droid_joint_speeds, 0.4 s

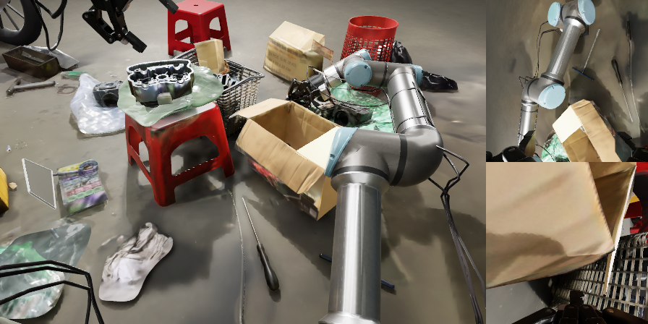R joints 80 -20 17 -74 -36 -14, 900 -106 152, 1 83 -57, 5 56 82, 0. L joints 78 -99 77 -80 -134 -17, 415 166 571, 0 -71 -71, 0 71 -71, 88. Camera -123 -3 759, 75 4 -66, 5 -100 1

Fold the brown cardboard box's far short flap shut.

[0.02, -0.13, 0.27, -0.17, 0.01, 0.03, 1.00, 0.00, 0.00, 0.00, 0.00, 0.00, 0.00, 0.00]
